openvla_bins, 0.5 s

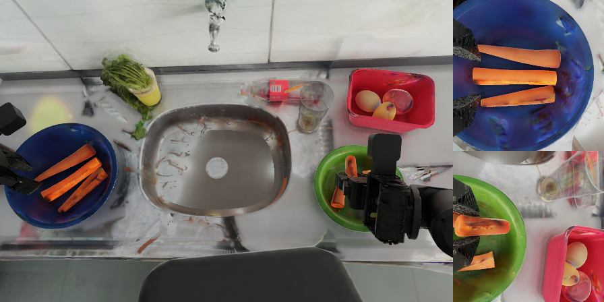R 303 62 762, 13 -16 98, 99 5 -12, 28. L -473 66 773, 15 34 93, 62 70 -36, 46. Camera 958, -5 -34 -94

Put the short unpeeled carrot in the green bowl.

143 125 138 111 126 195 0 128 128 128 128 128 128 124
